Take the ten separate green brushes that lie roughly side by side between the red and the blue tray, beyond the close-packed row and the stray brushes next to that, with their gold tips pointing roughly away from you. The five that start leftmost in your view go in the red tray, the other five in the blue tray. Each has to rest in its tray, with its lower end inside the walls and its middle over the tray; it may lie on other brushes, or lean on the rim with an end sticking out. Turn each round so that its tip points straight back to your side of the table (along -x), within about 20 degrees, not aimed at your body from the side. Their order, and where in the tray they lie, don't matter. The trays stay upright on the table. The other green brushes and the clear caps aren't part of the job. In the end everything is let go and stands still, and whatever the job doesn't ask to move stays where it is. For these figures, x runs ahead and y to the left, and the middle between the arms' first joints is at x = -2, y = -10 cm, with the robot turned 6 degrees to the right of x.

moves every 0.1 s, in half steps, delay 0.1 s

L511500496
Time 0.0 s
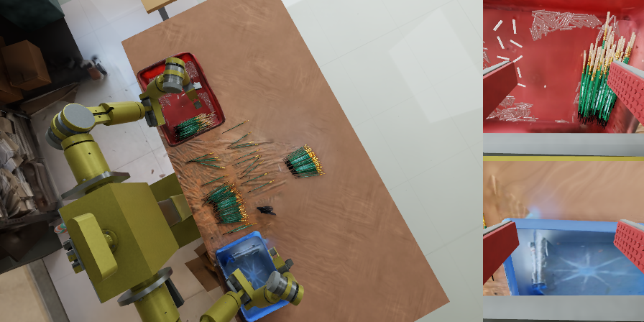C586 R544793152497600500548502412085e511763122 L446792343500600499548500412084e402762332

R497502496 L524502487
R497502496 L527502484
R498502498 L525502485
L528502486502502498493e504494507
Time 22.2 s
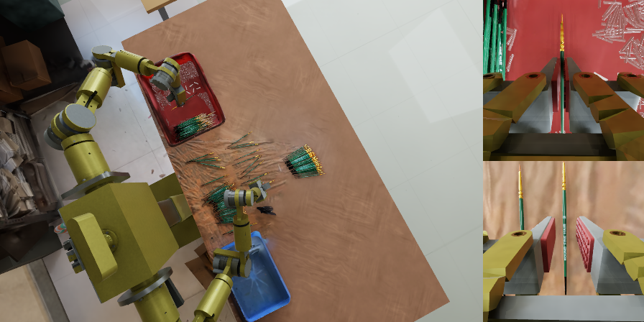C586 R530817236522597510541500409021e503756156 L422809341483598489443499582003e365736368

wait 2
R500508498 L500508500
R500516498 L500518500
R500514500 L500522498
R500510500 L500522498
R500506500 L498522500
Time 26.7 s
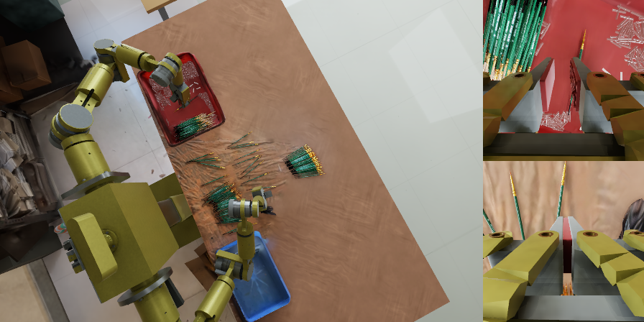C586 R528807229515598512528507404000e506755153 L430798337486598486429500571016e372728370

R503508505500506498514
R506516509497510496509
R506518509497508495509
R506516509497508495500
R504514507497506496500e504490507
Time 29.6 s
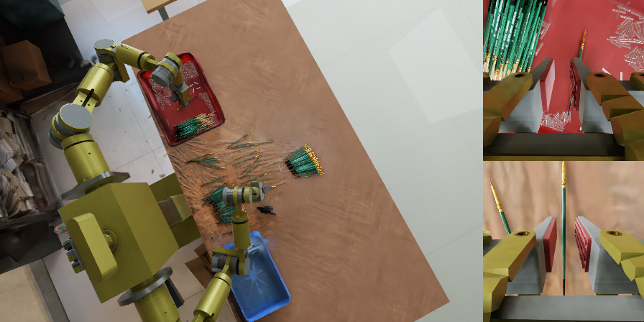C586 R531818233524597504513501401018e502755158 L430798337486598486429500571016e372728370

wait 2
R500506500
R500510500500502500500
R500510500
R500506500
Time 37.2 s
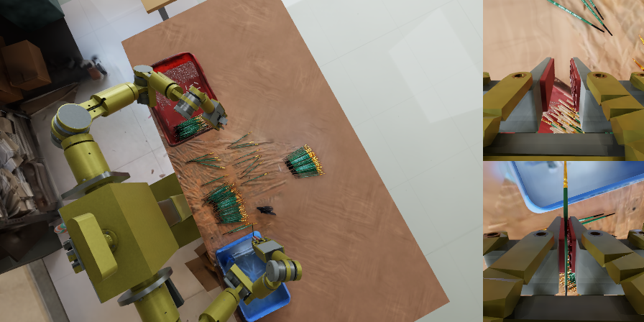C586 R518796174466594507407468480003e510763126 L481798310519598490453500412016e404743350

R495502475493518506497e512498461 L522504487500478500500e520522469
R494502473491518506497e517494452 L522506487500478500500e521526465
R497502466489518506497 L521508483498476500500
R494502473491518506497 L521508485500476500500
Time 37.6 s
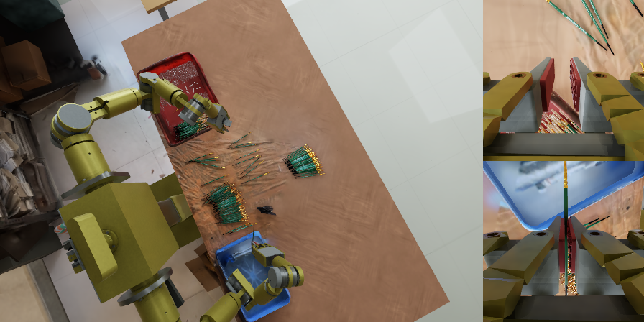C586 R516797168463593506407463495003e512763120 L486799308520598494469500405016e408746345

R494504473491518506497e509496463 L520510488500478500500
R494504473491516506497e515492454 L520510488500478500500
R496504468489516504497 L518512488500478500500e515522464
R494504473489518504497 L518514488500478500500e512526461
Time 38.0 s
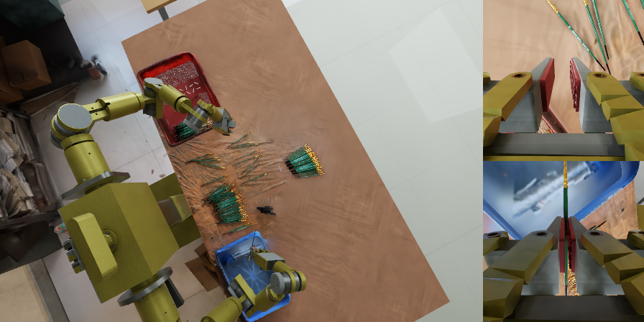C586 R515797162460591505409459510003e513763114 L490801306521598497486500401016e412748339

R495506475489516504497e508492462 L518516486498476500500
R495506475487520505497e513486454 L516516489500472500500
R497506466482524504497 L516516490500468500500
R496506470482526504497 L516516489500466500500
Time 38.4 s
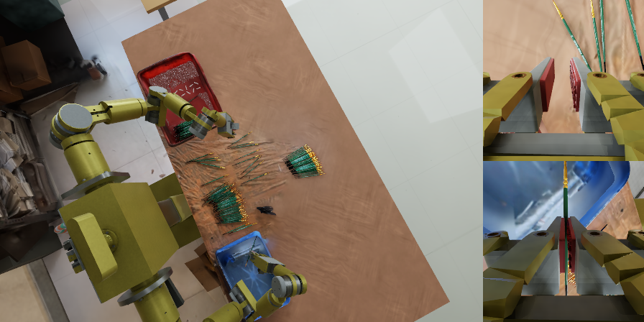C586 R514798157457590502414458528002e514762107 L494804304521598501507500400016e415752332

R494506473482524504497e506490468 L516516489500466500500e515520454
R495506475482524504497e510484461 L516516489500466500500e514520450
R496506470480524502498 L516516487500466500500
R496504482488514500498 L511508492500480500500
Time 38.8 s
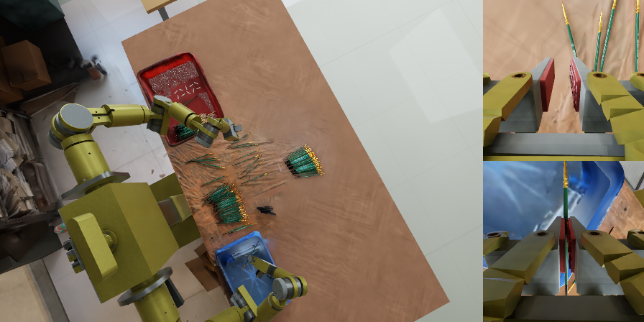C586 R513799151455589499422461549002e514760102 L497807302520598507533500406016e418755324

R497504486492512500498 L509508494500482500500
R496504480488518500498e510484467 L511512494500474500500
R496504482488514500498e513478465 L511510492500480500500
R500504480490510500498 L509510492500490500500
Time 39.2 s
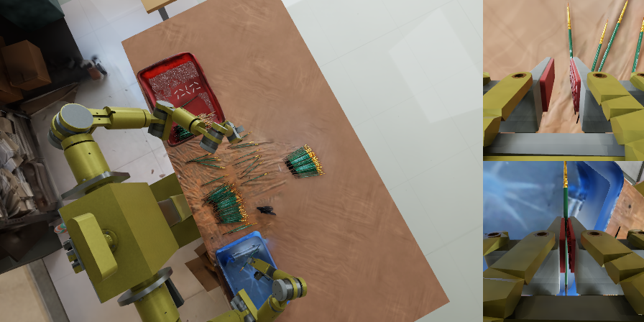C586 R512800147454589496429466561002e515759099 L499810301519598510548500412016e420755319

R498504482492510500498 L509514494
R496504482494508499498 L509514494500496500500
R495504487496508501498e503488475 L507512496500494500500
R497504486494508501498e507484474 L507510496
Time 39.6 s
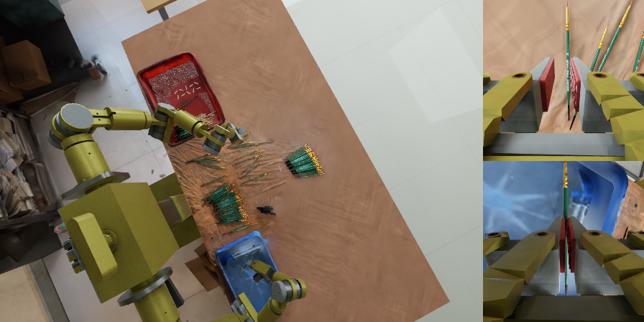C586 R511801144454589495433469567002e515758095 L501812300518598511553500415016e421756316

R499502484494506499498 L505510497500496500500
R498502490 L504508497
R498502492496506499498 L502508498
R498502492492510500498 L502508498
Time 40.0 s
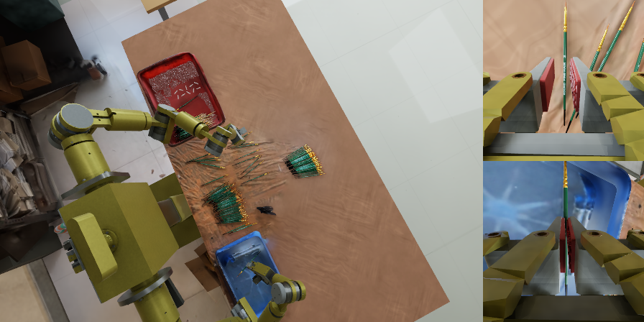C586 R511801142454588494436471571002e515757091 L502814300518598512555500416016e421756315

R498502492492508500498 L502508498
R498502492494508499498e505488485 L502506500
R498502492496508501498e505488483 L502506500
R500502490496506501498 L502506500
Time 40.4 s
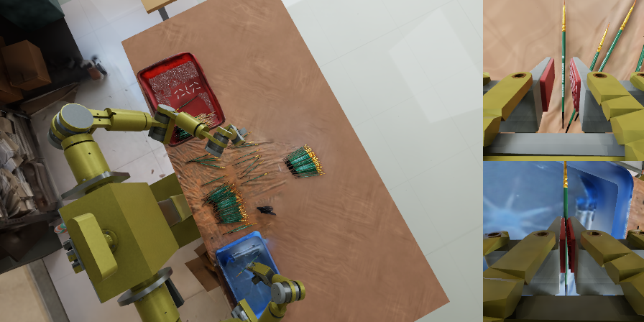C586 R511802140454588492441475577002e516756090 L502815299518598511555500417016e421756315

R499502496496504499498 L500504500
R499502496 L500504500
R499500496498502500498 L500506500
R499500494 L500506500
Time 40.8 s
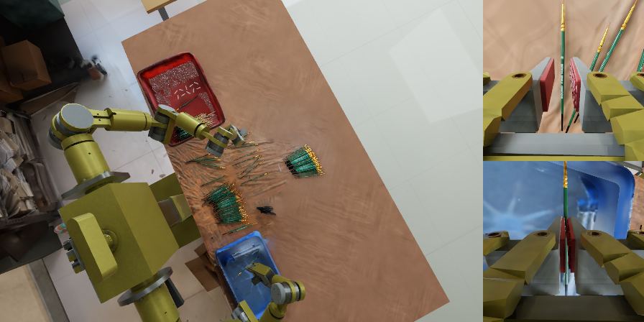C586 R510802139453588492443477579002e516755089 L503817299518598511555500417016e421756315

R499502496498502500498 L500504498
R499502496 L500504500
R499502494500502498498e503492485 L500504500e500498508
R499500494498504498498e503490485 L500504500
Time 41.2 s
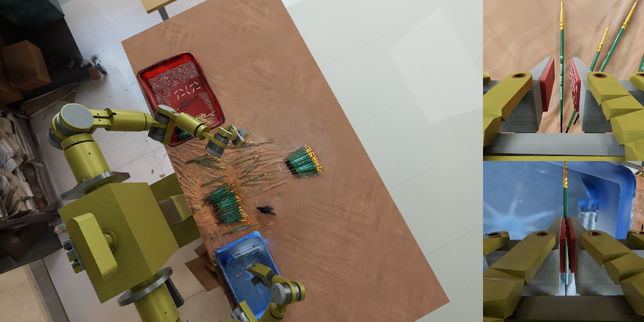C586 R510802138454588492444478580002e516755088 L502818299518598511555500417016e421757315

R498500492 L500504502
R499502496 L500506500
R499502496498502500498 L500506500
hold
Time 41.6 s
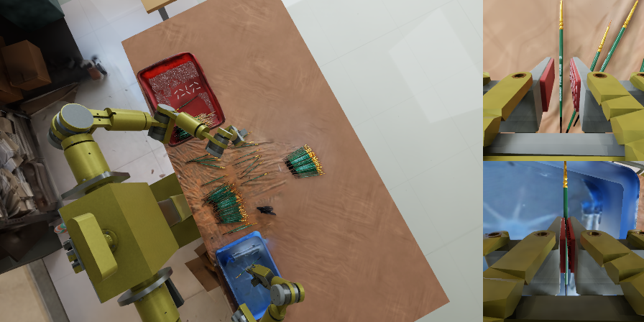C586 R510802137454588491445479581002e516754086 L503818299518598511555500417016e421756315

hold
hold
hold
R500508500 L500506500
R500516498 L502512502500504500500
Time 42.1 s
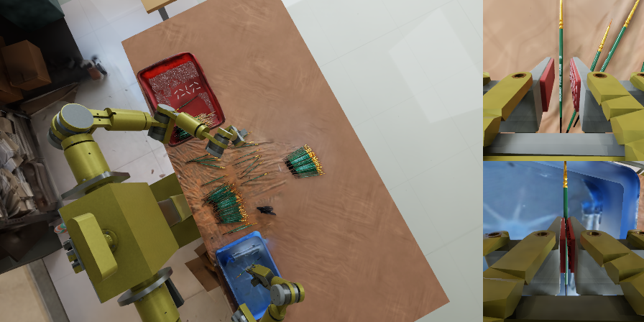C586 R510803137453588491446480581001e516754086 L503819299518598511555500417016e421757315

R500520498 L500510502
R500520498 L500506500
R498520498 L500504500
R500500500 L500500500
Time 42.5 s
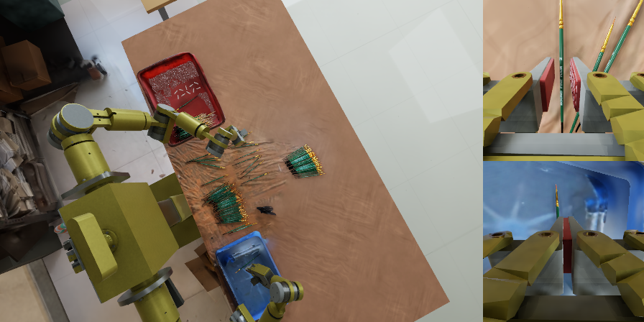C586 R510807137453588491446480581000e514755086 L503821299518598511554500416016e420757316

R500500500 L500500500
R500504500
hold
hold
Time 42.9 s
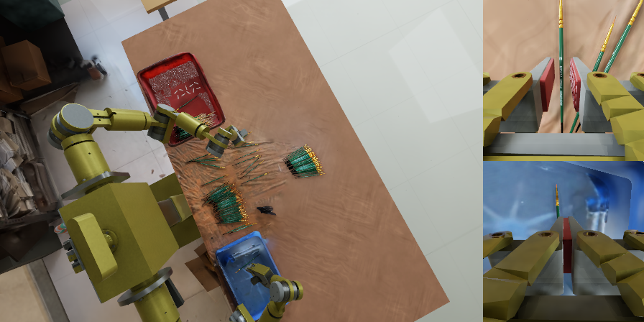C586 R510807137453588491446480581000e514756086 L503821299518598511554500416016e420757316

hold
R500508500497500495514
R500514502492498491509
R498514500492496491509
R498512500493498493500
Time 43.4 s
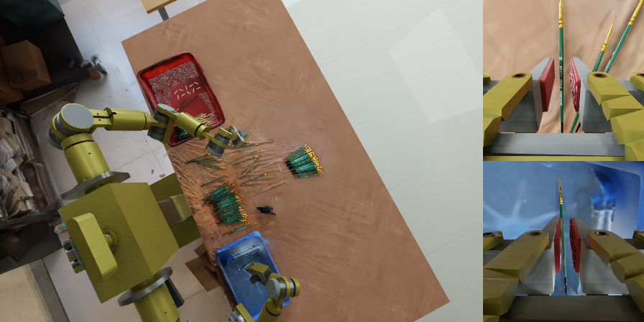C586 R510809136457589487445485582008e514756087 L503821299518598511554500416016e420757316

R498510500493498495500
R498508502493498493509
R500508502494498491509
R500508500494498493507
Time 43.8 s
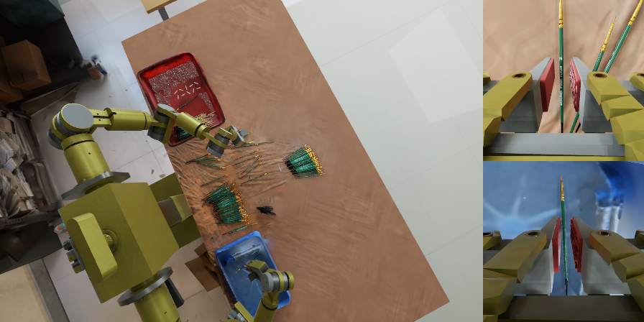C586 R510811137462591482443492582012e514757089 L503821299518598511554500416016e420757316

R500508498493498495500
R498506500495498495500
R498506502495498495500
R500504500
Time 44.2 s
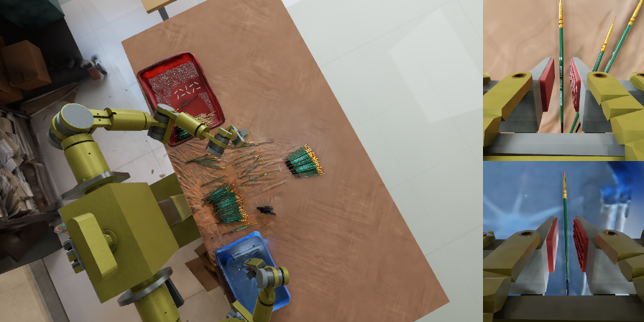C586 R510813137466591477441499581015e514758091 L503821299518598511554500416016e420757316

R500504500500500498505
R500504500500500498505
R500506500
R500506500
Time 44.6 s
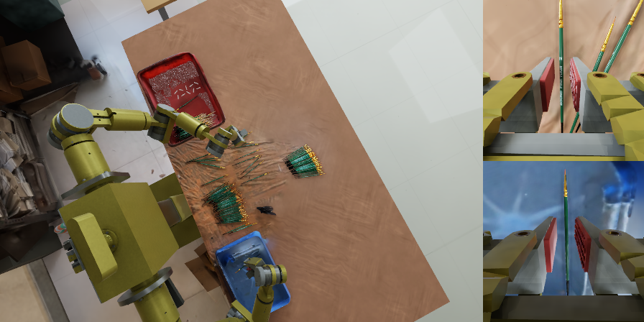C586 R510814137467592476441500581018e514758092 L503821299518598511554500416016e420757316

R500504500e505492493
Re507490494
R500502498
R500504498
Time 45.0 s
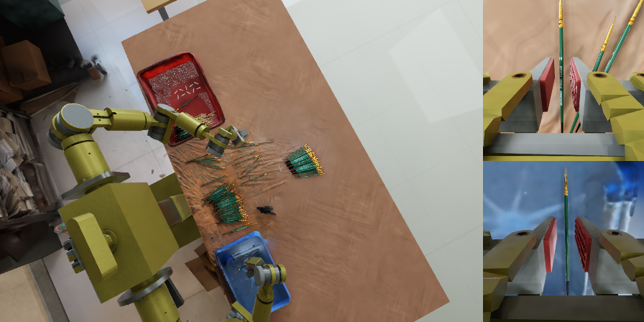C586 R510815137468592476441500581018e515758091 L503821299518598511554500416016e420757316

R500504500
R500506500
R500506500
hold
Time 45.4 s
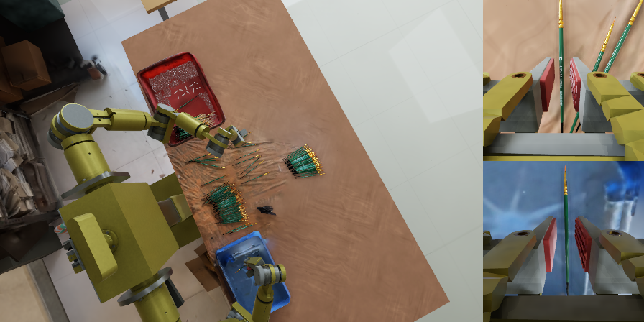C586 R510815137468592476441500581018e515758091 L503821299518598511554500416016e420757316

hold
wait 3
R500506500
R500512500500498500500
R498512498
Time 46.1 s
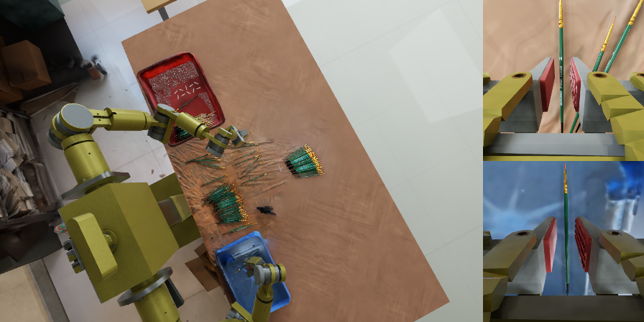C586 R510817137468592476441500581018e514758091 L503821299518598511554500416016e420757316

R500508498
R500506500
R500506500
R500504500500500500496
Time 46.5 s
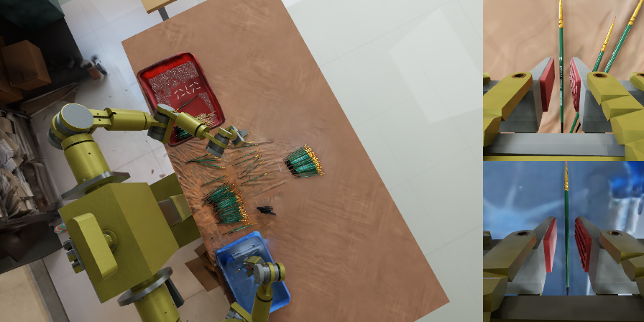C586 R510818137468592476440500580018e514759090 L503821299518598511554500416016e420757316

R500502500
R500502500500500500491
R500504500500500500493
R500504500500500500493
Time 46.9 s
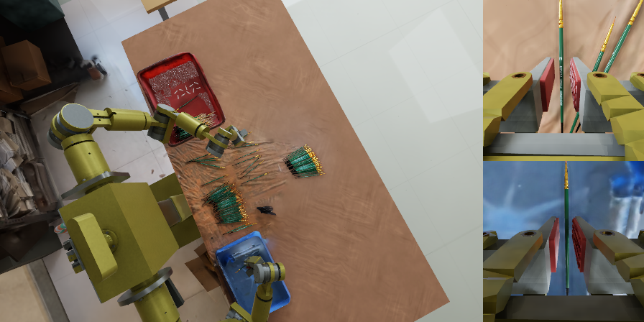C586 R510819137468592476440500580011e514759090 L503821299518598511554500416016e420757316

R500502500
R498498500500500500493
R498496502
R500494500e508490498
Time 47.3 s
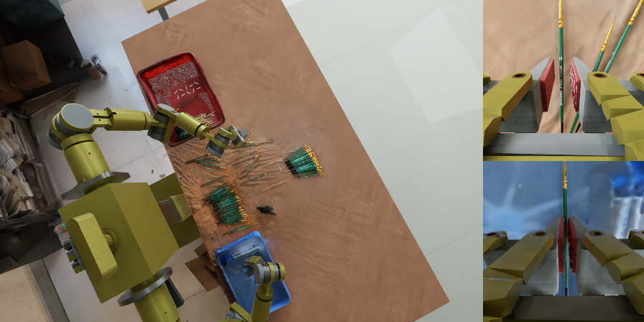C586 R510819137468592476440500580004e514759090 L503821299518598511554500416016e420757316

Re507492496
hold
hold
R500498502
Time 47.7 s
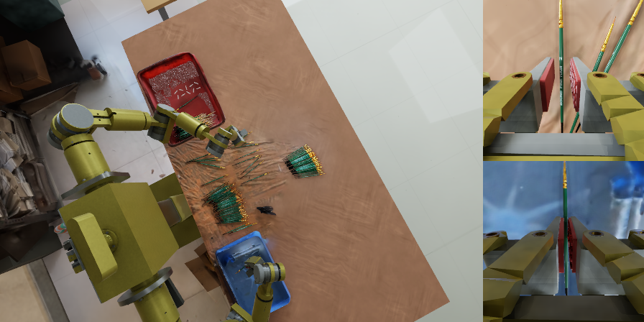C586 R510818136468592476441500580004e515758090 L503821299518598511554500416016e420757316

R500492500
R500486500
R500480502
R500476502
R500474500
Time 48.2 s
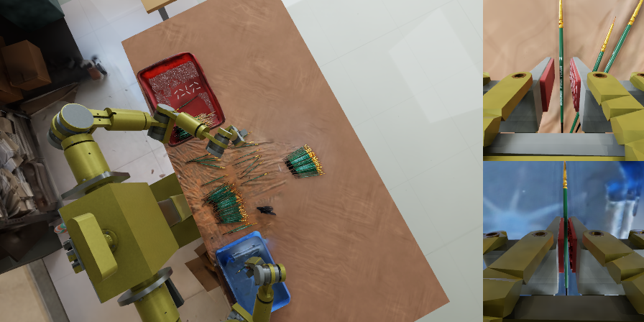C586 R510815137468592476441500581004e516757090 L503821299518598511554500416016e420757316

R500474500
R502486502
R502496502
hold
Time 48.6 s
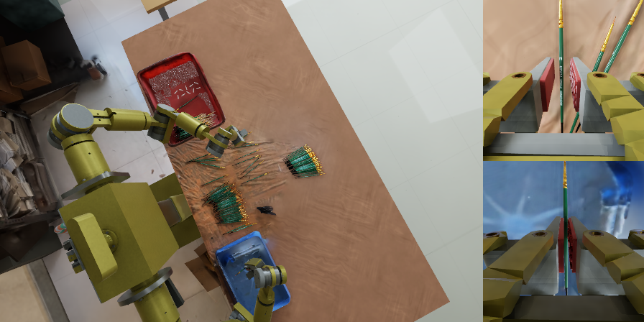C586 R510811137468592476441500581004e517756090 L503821299518598511554500416016e420757316

hold
R500508498508502509496
R500516498518506517496 L500502500
R501518494519508521496 L500504500500500500493
R501518494519508521496 L500502498500500500493
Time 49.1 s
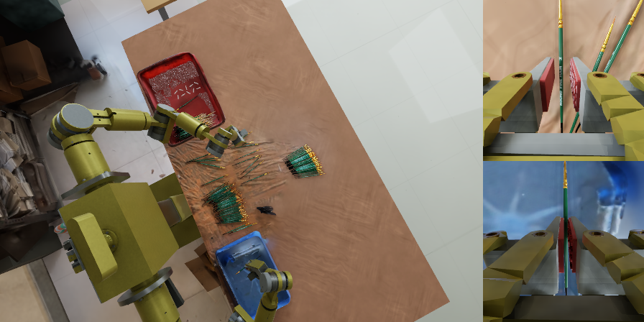C586 R510813137460590485442488581004e515755086 L503821299518598511554500416016e420757316

R501514496510506510496 L500502498500500500491
R501512496 L498504500
R500506498500500500514 L500502500500500500494
R498502500500500500514
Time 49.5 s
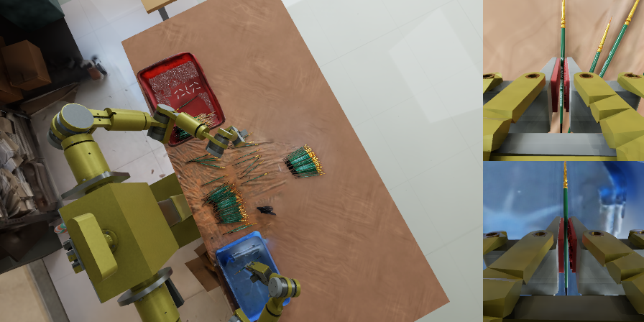C586 R510816136454588492446480582004e513756082 L504821298519598511553499415004e420757316

R500500500500500500513
hold
hold
hold
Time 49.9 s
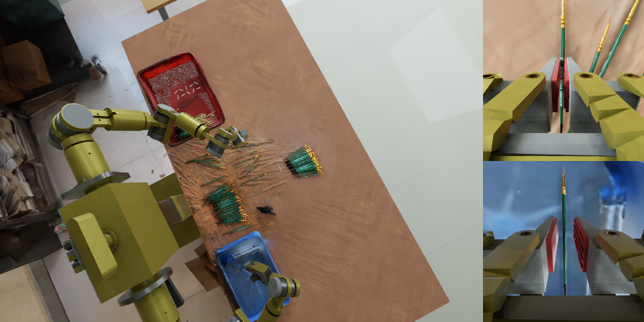C586 R510816136454588491446480582016e513756082 L504821298519598511553499416004e420757315

hold
R500496500 L498500502
R500490500
R500482500 L500494500
R500478500 L500488500
R500476502 L500480500
